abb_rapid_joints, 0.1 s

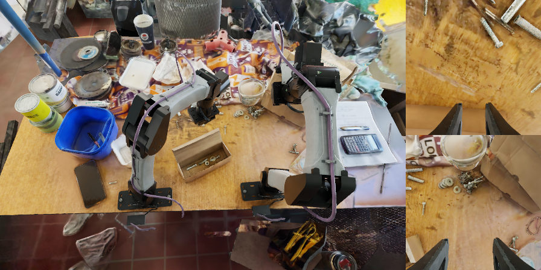R joints -9 66 79 -75 -4 -8, 250 -257 275, 47 0 -88, 0 -100 1, 37. L joints -43 110 89 -72 -4 -68, 264 2 111, 1 9 -100, 43 -90 -8, 20. Camera -179 25 874, 45 -3 -89, -7 -100 0
T_ROB_R: MoveAbsJ [-9.3,66.1,78.7,-75.0,-4.0,-8.2], vmax, fine, tool0;
T_ROB_R: g_MoveTo 36.8;
T_ROB_L: MoveAbsJ [-43.1,110.4,89.3,-72.0,-4.3,-68.2], vmax, fine, tool0;
T_ROB_L: g_MoveTo 19.6;

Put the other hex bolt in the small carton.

T_ROB_R: g_MoveTo 37.6;
T_ROB_L: MoveAbsJ [-40.0,114.8,91.2,-66.4,-1.1,-88.8], vmax, fine, tool0;
T_ROB_L: g_MoveTo 21.0;
